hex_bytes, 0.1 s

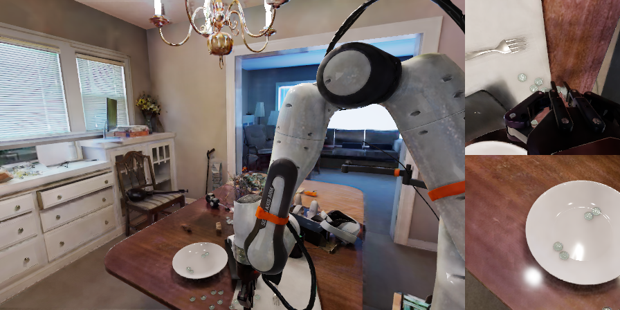R 49 584 575, 1 100 -1, -36 0 -93, 17. Camera 621, 0 20 98, 100 0 0

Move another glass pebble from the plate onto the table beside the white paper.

7F97FD8308068007F9FFF
